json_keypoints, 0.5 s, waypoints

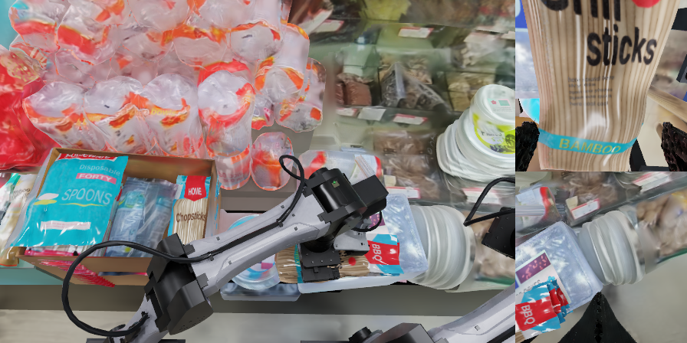R 198 -436 1013, 49 -10 -87, -41 -90 -12, 0. L 189 -132 891, -4 0 -100, -99 -12 4, 93. Camera -8 -20 1587, 48 -1 -88, 1 -100 1
{"right": {"points": [139.5, -423.3, 1117.2, 201.9, -426.6, 1014.3, 193.7, -444.6, 1011.8]}, "left": {"points": [194.7, -132.5, 1010.8, 133.4, -138.7, 893.4, 245.5, -125.5, 888.5]}}

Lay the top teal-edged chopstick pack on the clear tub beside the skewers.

{"right": {"points": [139.6, -423.4, 1117.2, 201.9, -426.6, 1014.2, 193.7, -444.7, 1011.7]}, "left": {"points": [231.8, -20.1, 1038.7, 183.3, -66.1, 923.9, 266.3, 11.0, 914.3]}}
